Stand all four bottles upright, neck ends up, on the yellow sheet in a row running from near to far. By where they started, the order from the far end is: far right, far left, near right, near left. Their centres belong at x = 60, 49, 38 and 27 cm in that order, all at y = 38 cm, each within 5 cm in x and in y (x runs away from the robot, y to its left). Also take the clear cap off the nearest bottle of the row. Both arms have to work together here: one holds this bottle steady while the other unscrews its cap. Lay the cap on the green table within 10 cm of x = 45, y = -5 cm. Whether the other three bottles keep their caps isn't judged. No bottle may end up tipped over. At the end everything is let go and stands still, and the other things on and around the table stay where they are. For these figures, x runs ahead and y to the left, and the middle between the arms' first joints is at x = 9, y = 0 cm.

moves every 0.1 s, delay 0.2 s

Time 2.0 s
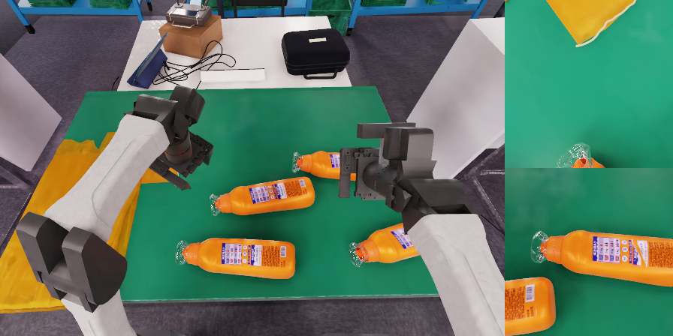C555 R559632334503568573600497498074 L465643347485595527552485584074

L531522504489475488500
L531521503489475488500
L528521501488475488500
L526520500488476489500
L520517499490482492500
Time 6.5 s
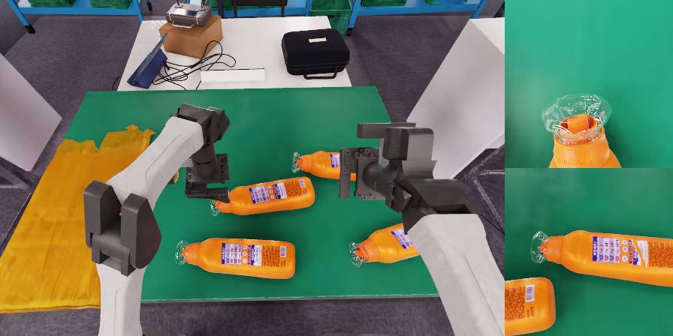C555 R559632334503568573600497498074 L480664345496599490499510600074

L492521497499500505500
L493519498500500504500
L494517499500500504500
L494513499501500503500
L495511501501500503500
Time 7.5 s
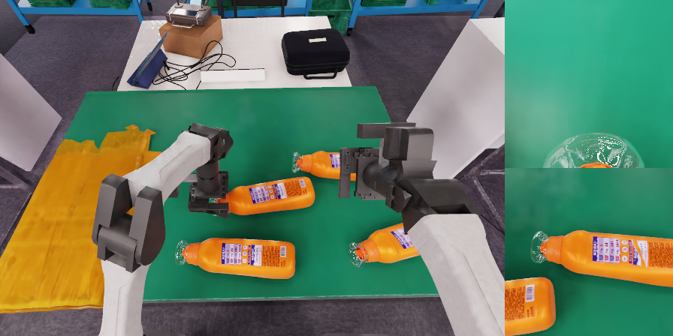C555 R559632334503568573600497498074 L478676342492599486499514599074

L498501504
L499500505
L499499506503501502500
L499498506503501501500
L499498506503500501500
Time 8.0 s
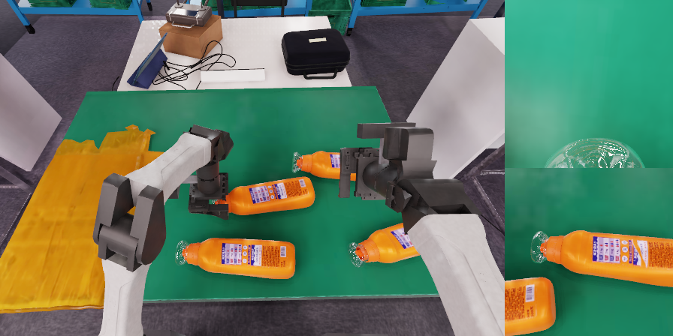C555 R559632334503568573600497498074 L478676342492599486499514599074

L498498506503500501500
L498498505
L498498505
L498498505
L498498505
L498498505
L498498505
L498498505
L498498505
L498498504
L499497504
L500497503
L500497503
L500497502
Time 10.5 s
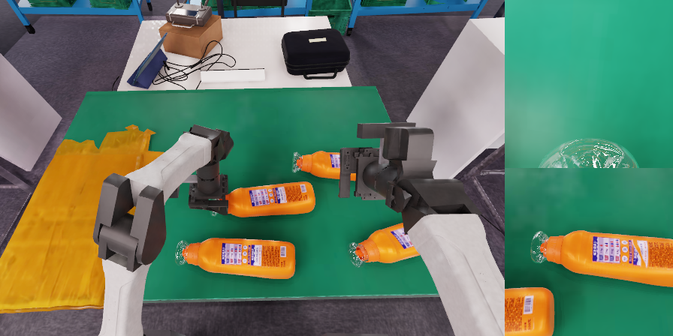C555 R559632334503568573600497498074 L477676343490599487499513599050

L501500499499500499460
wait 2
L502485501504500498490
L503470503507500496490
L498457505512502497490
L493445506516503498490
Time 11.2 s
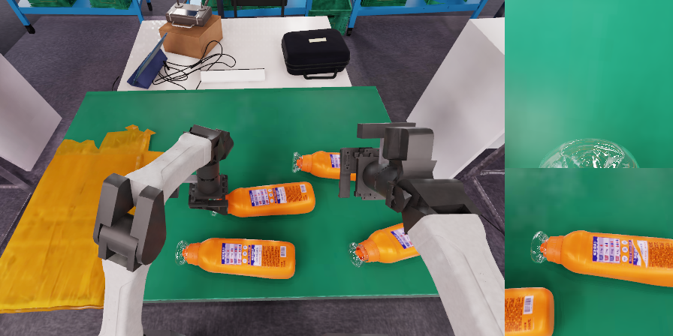C555 R559632334503568573600497498074 L477675343490599489499511599050

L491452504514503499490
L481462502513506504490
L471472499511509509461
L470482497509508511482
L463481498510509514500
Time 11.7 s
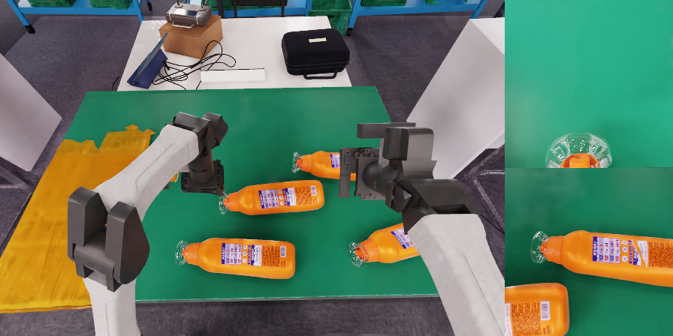C555 R559632334503568573600497498074 L474658346489599509504491600000

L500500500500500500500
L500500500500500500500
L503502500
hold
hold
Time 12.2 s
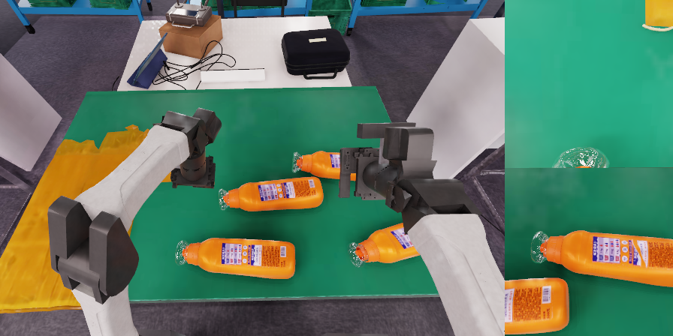C555 R559632334503568573600497498074 L470655346484598515506486599000

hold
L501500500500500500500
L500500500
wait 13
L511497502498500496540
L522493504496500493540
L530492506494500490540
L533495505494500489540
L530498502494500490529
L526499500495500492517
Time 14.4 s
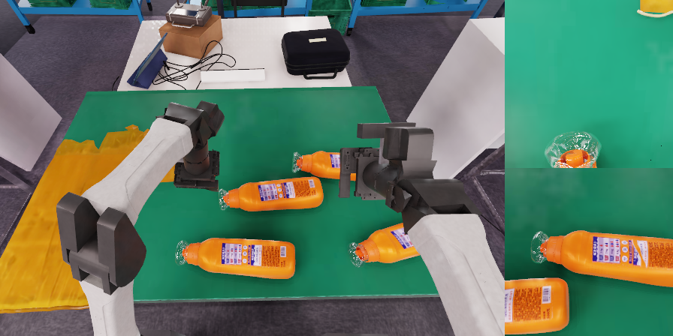C555 R559632334503568573600497498074 L477652350491599512505488599065

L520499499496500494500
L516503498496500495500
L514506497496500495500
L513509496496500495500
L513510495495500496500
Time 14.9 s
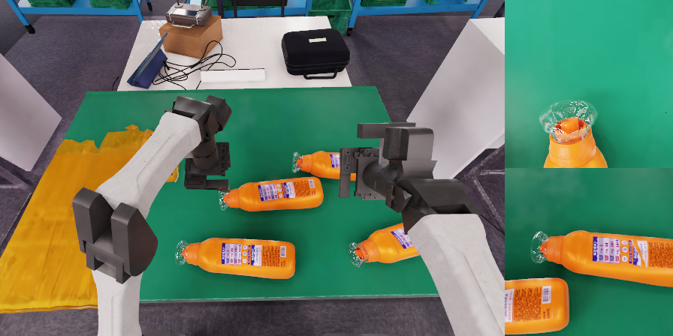C555 R559632334503568573600497498074 L482652350498600509504491600073

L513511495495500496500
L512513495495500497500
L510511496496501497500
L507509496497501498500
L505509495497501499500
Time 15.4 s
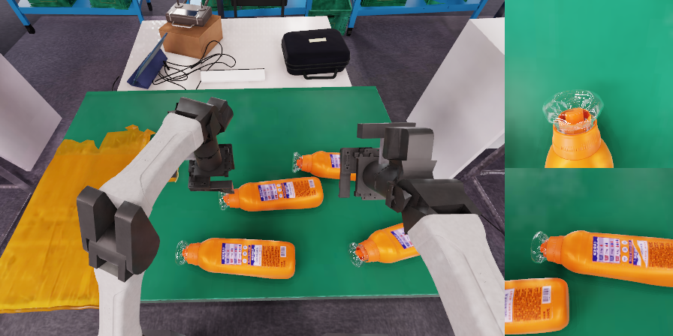C555 R559632334503568573600497498074 L484652350502600507503493600073

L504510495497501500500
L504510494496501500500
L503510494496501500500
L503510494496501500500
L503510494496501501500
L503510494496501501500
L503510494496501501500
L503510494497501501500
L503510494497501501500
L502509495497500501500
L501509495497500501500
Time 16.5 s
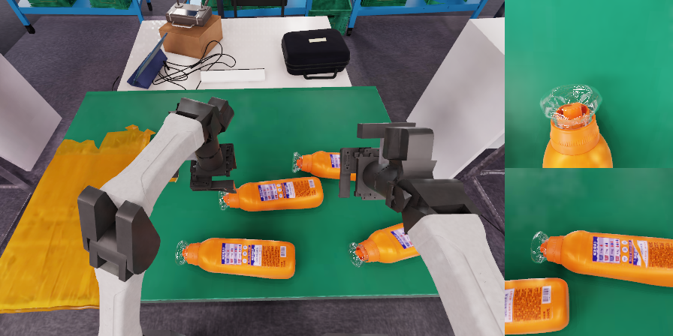C555 R559632334503568573600497498074 L486652350503600507503493600073

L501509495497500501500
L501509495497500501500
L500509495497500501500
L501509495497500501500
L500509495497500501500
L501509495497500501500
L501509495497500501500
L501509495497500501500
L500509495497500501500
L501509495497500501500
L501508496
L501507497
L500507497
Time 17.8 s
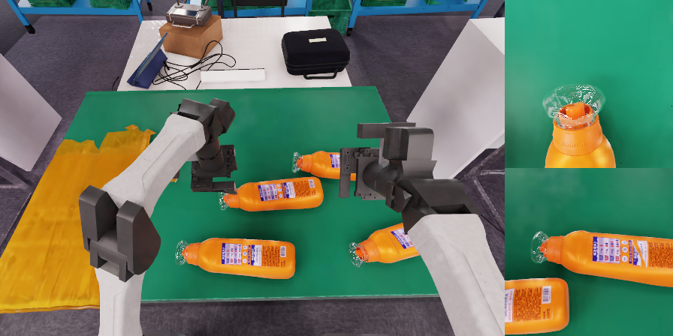C555 R559632334503568573600497498074 L486653349503600506503494600073

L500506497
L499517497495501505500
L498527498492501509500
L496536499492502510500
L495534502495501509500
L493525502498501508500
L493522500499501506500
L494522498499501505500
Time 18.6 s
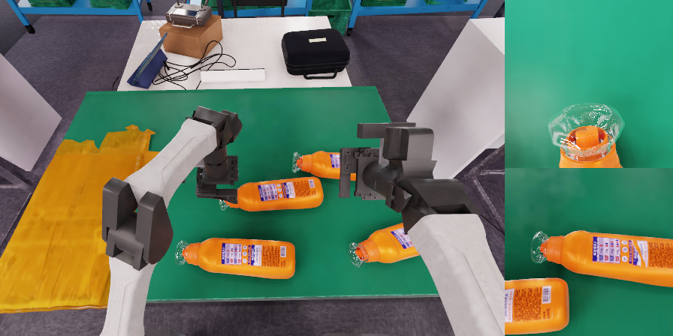C555 R559632334503568573600497498074 L485665348495600495504505600073

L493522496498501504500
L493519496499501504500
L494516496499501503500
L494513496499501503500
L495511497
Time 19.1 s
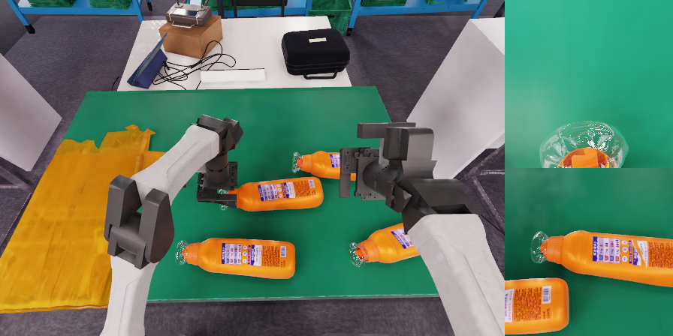C555 R559632334503568573600497498074 L484672348492600494504506600073

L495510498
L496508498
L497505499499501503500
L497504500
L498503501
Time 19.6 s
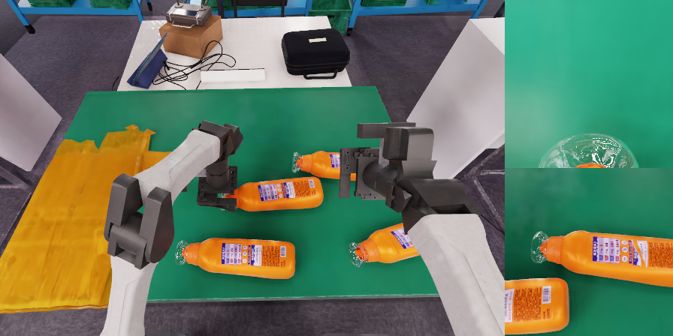C555 R559632334503568573600497498074 L484675347492599494504507600073

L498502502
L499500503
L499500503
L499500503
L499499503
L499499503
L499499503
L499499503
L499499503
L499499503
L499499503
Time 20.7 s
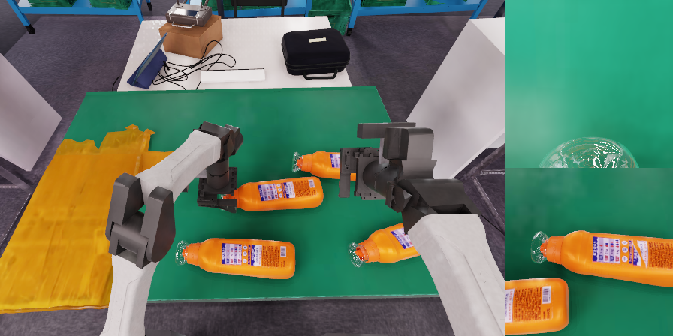C555 R559632334503568573600497498074 L484676347491599493504508600073

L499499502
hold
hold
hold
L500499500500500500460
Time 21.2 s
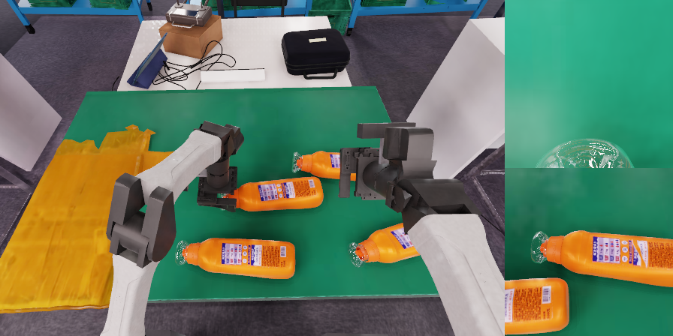C555 R559632334503568573600497498074 L483676348490599494505507600073

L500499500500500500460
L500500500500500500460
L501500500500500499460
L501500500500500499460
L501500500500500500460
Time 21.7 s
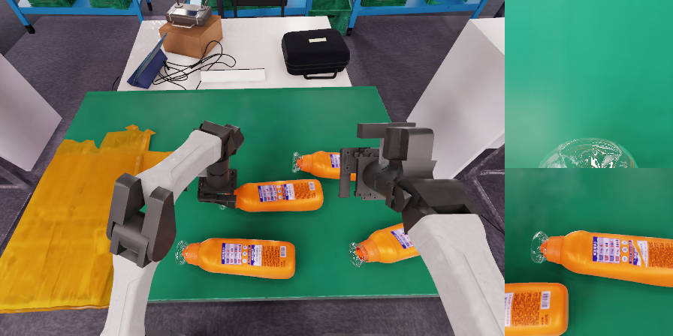C555 R559632334503568573600497498074 L483676348489599494505507600050

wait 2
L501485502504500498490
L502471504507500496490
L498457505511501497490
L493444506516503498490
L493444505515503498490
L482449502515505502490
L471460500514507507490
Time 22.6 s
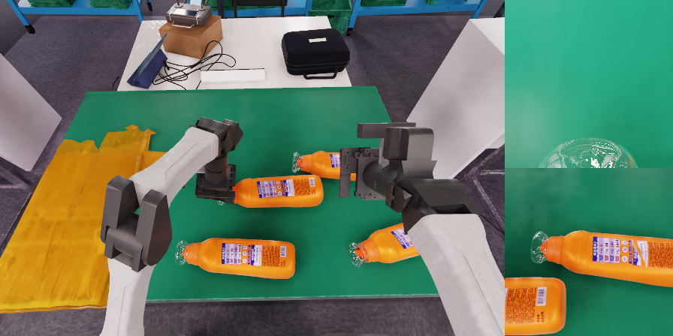C555 R559632334503568573600497498074 L482666350489599504506497600050

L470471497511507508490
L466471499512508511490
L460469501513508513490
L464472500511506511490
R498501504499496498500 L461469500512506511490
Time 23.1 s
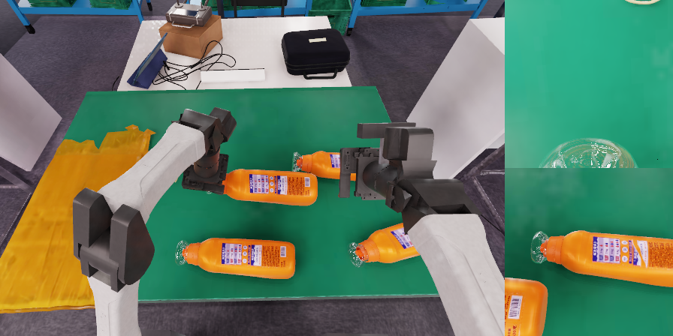C555 R559632334503568573600497498074 L474656350479596519517484597050

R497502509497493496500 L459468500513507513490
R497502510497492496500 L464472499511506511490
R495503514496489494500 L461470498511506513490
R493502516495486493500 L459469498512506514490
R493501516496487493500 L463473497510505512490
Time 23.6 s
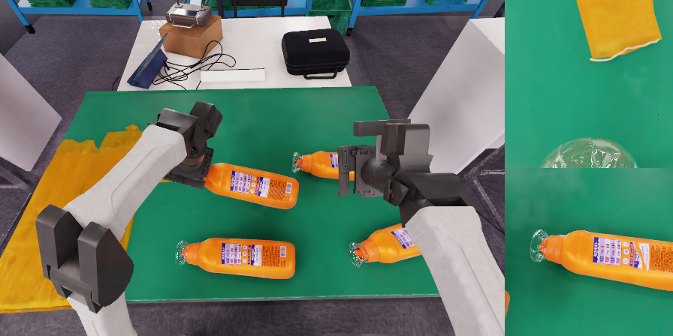C555 R558633337502570571600493504074 L462646352467587537529472592050

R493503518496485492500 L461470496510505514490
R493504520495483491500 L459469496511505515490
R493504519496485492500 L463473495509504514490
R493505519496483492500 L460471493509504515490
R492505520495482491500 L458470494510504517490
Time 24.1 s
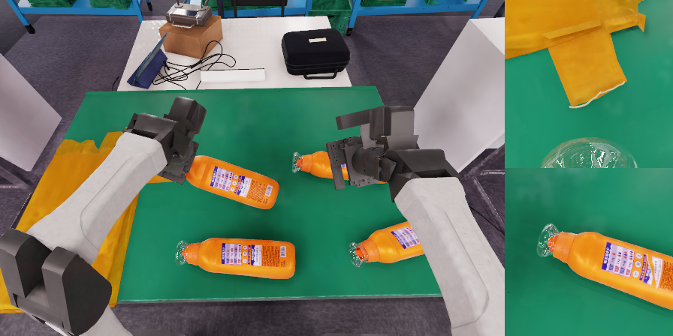C555 R556634343498574567597485520074 L451638353457575550539466586050

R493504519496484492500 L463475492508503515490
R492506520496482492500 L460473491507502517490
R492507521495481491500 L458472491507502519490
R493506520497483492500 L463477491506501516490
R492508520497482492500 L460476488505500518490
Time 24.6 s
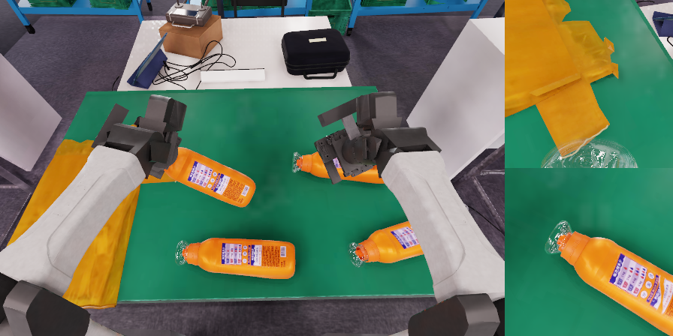C555 R554636350493579561589478539074 L440628355448559562550462578050

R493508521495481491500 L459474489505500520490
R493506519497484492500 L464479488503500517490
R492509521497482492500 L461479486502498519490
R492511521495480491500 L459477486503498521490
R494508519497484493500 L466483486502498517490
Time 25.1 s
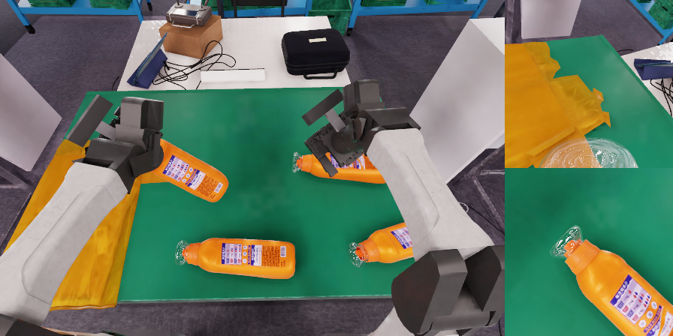C555 R551639357490583555578472557074 L429620355438541567558465574050

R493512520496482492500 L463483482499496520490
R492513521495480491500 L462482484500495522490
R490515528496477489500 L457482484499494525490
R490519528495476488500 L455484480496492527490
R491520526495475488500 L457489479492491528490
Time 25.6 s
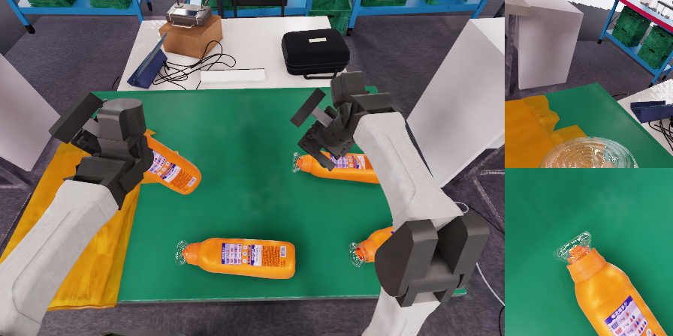C555 R548643366488588546557469576074 L416611356428515568563472573050

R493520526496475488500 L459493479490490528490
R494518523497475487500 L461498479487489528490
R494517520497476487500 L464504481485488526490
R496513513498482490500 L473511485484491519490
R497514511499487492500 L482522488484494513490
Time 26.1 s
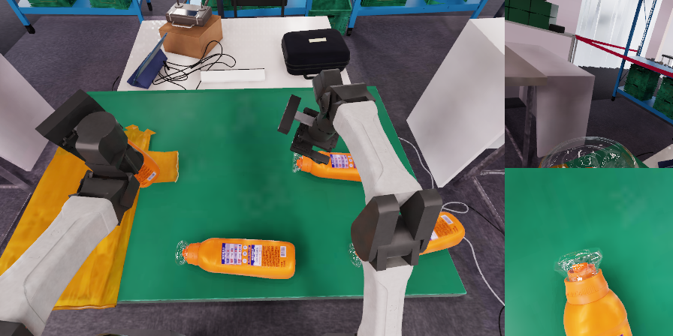C555 R544650373488592537529468590074 L403604353419490558559490580050

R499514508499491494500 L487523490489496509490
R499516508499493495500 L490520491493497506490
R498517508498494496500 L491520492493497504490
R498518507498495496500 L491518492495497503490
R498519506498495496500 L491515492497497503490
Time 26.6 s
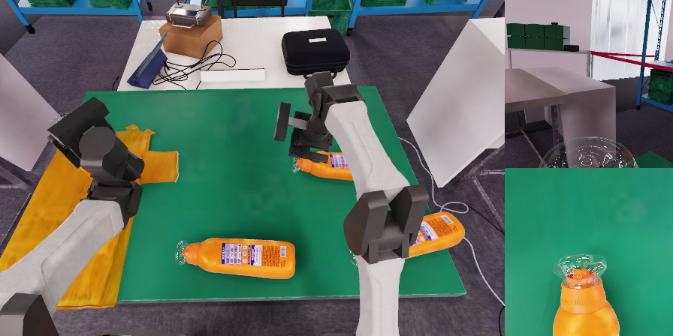C555 R543652375489593536518467593074 L401611352418488556556503583050

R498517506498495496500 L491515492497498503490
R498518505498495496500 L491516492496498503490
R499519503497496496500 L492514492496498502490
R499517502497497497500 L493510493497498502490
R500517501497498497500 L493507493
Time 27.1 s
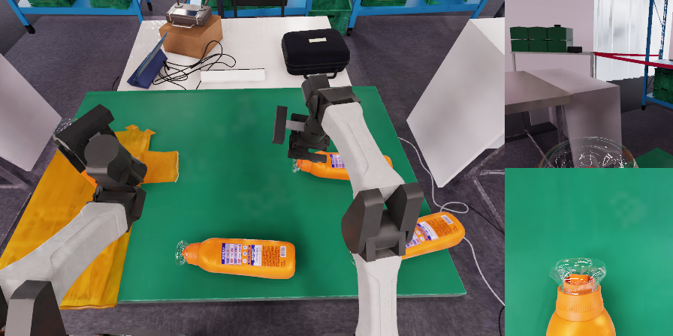C555 R542653377489593536513465593074 L400614352418487555555505583050

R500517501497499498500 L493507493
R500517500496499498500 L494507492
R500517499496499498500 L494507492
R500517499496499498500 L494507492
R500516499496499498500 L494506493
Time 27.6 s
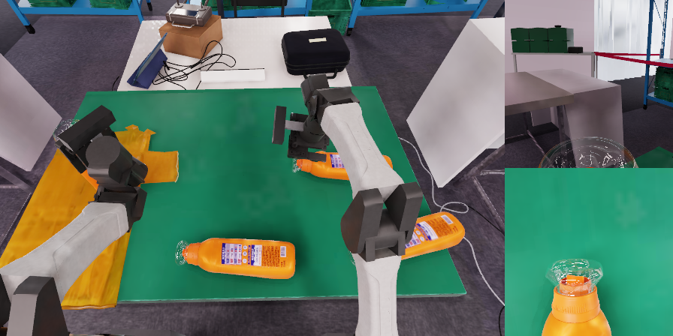C555 R542653377489592537513465593074 L400614352417487555555506584050

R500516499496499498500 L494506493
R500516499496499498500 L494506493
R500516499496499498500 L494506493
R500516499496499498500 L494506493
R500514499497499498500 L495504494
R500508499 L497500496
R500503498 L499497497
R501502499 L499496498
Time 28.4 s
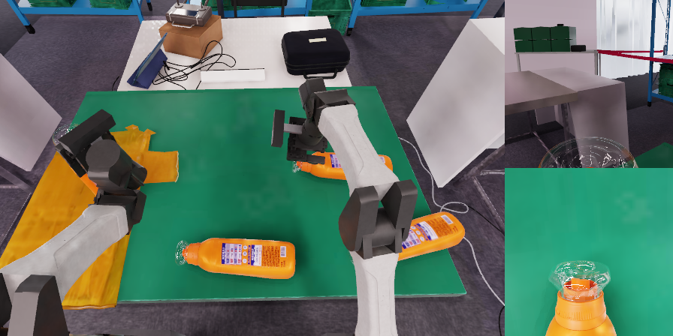C555 R542657377490593534512467594074 L398617351417487554553508584050

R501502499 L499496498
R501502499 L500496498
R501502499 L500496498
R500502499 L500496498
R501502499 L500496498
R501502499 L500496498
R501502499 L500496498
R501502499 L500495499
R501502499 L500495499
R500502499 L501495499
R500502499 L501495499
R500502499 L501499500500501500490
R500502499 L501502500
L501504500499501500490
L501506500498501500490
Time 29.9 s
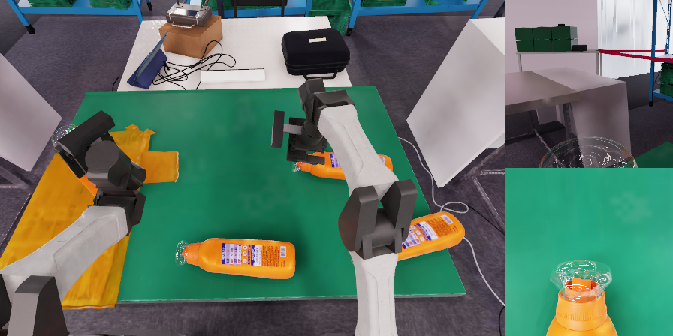C555 R542657377491594534511467594074 L398617350417488554553509584050

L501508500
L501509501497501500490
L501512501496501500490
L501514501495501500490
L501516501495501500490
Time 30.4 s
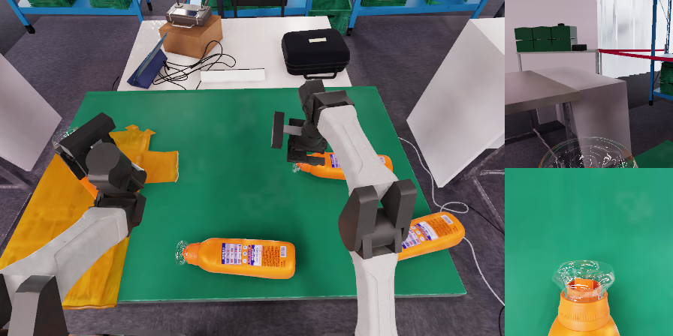C555 R542658377491594533511468594074 L398618350417487554553509584050

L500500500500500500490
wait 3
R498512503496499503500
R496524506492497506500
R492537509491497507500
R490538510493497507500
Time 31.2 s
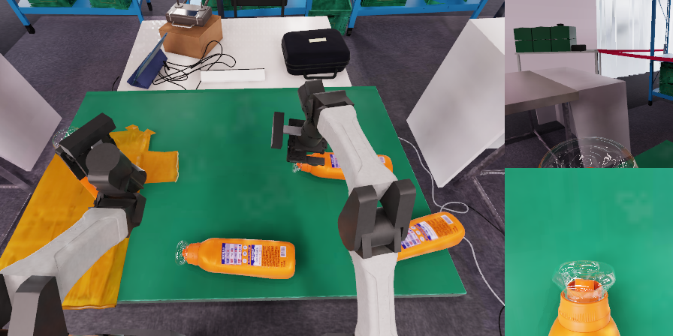C555 R541663377489595528510473596074 L398618350417487554554509584050

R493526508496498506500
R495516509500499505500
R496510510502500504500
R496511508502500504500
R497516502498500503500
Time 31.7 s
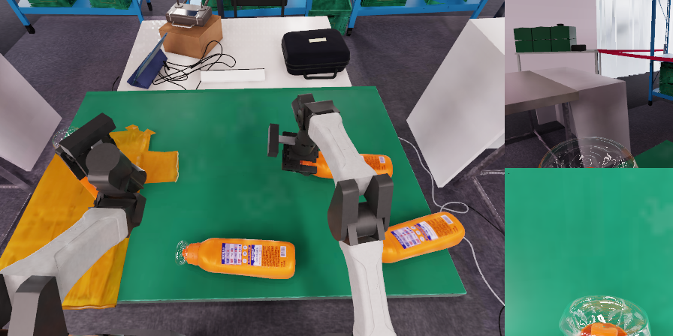C555 R538674380485596524509477597074 L398618350417487554554509584050

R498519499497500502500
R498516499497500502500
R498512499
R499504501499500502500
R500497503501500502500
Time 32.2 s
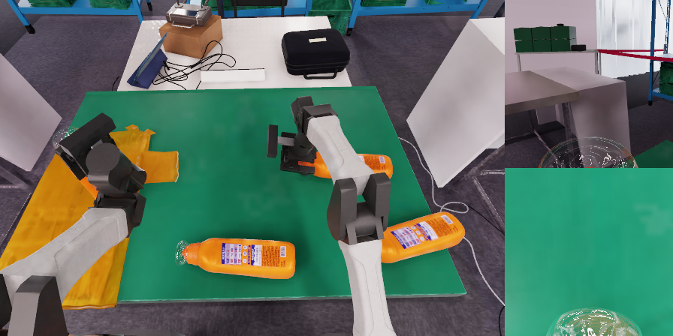C555 R538678380485596523509478597074 L398618350417487554554509584050

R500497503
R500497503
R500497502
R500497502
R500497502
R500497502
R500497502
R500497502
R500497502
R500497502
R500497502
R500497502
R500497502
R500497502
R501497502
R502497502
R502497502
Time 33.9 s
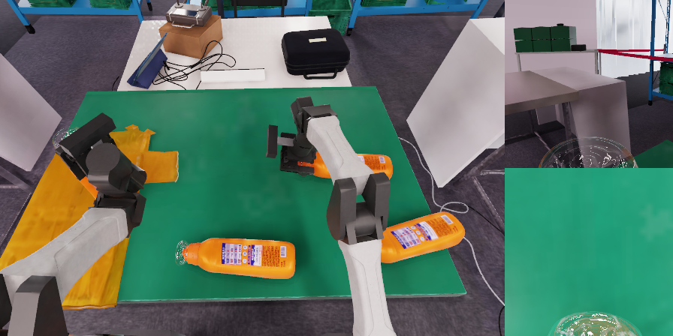C555 R537678381483596523509478597074 L398618350417487554554509584050

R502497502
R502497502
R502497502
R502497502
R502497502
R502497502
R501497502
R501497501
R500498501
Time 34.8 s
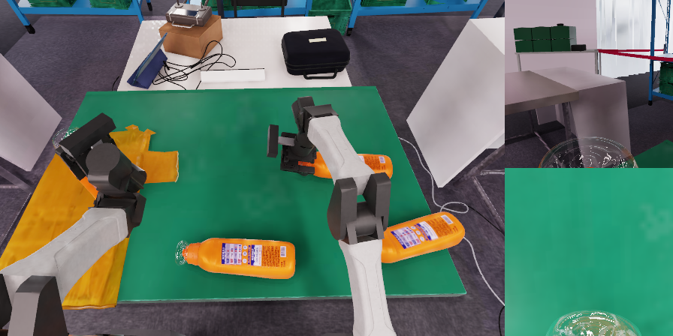C555 R538678381483596523509478597074 L398618350417487554554509584050

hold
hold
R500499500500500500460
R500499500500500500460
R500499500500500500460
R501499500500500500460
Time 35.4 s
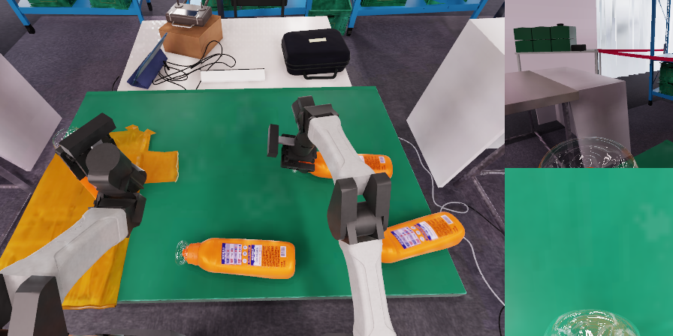C555 R538678381483596523509478597049 L398618350417487554554509584050

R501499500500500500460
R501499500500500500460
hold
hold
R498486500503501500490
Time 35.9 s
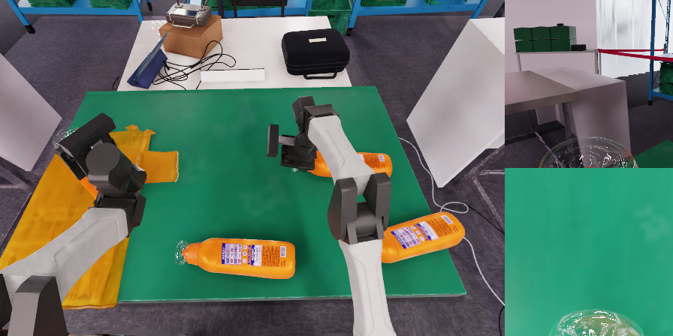C555 R538677381482596524509478597048 L398618350417487554554509584050

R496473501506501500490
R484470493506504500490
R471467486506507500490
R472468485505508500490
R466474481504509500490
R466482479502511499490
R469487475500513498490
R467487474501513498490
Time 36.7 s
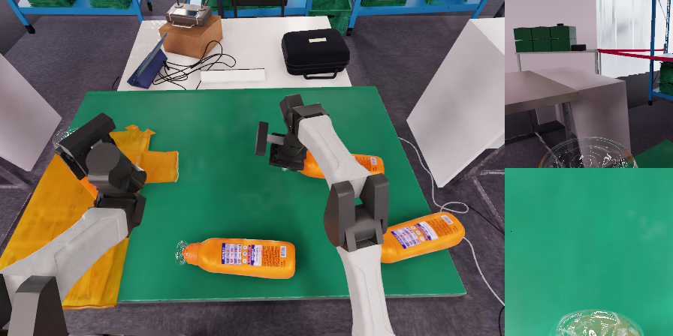C555 R527673377482595527515476596048 L398618350417487554554509584050

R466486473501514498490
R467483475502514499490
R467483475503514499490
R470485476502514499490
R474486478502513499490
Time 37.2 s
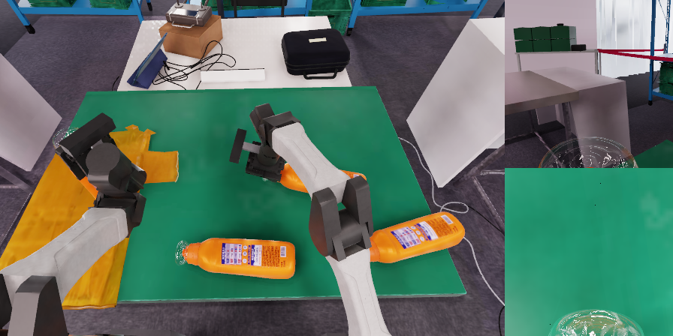C555 R512674368486596525526479594048 L398618350417487554554509584050

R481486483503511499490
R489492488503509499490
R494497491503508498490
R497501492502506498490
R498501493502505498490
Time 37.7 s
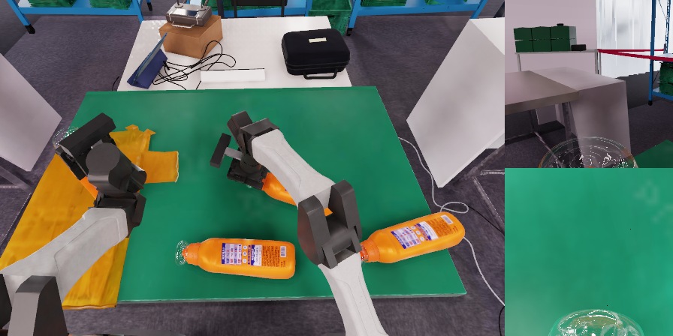C555 R503675363489596526534480592048 L398618350417487554554509584049

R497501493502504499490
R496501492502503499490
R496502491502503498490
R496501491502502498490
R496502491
